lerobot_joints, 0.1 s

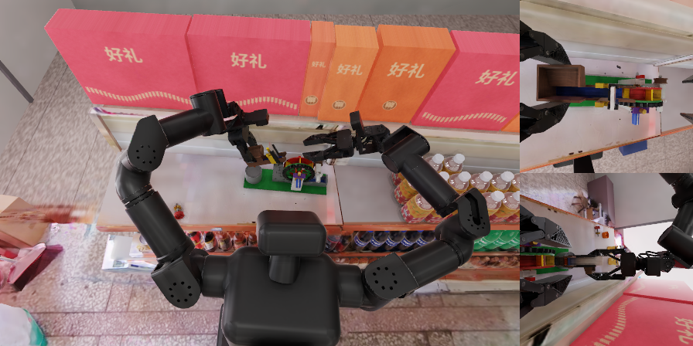R joints -91 -63 81 -101 -71 18 55, 475 -77 231, 3 92 -38, 100 -3 0, 47. L joints -140 33 -137 -95 74 26 -53, 495 111 149, 0 -38 -92, -100 1 0, 58. Camera -167 46 1088, 53 3 -85, 8 -100 1
{"right_j1.pos": -91.2, "right_j2.pos": -63.2, "right_j3.pos": 81.0, "right_j4.pos": -100.9, "right_j5.pos": -71.4, "right_j6.pos": 18.0, "right_j7.pos": 55.3, "right_grip.pos": 46, "left_j1.pos": -139.5, "left_j2.pos": 33.0, "left_j3.pos": -137.5, "left_j4.pos": -95.1, "left_j5.pos": 74.5, "left_j6.pos": 25.9, "left_j7.pos": -53.2, "left_grip.pos": 56}

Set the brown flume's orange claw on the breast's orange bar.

{"right_j1.pos": -91.2, "right_j2.pos": -63.2, "right_j3.pos": 81.0, "right_j4.pos": -100.9, "right_j5.pos": -71.4, "right_j6.pos": 18.0, "right_j7.pos": 55.3, "right_grip.pos": 47, "left_j1.pos": -141.3, "left_j2.pos": 28.1, "left_j3.pos": -137.3, "left_j4.pos": -93.9, "left_j5.pos": 74.3, "left_j6.pos": 29.7, "left_j7.pos": -54.8, "left_grip.pos": 45}
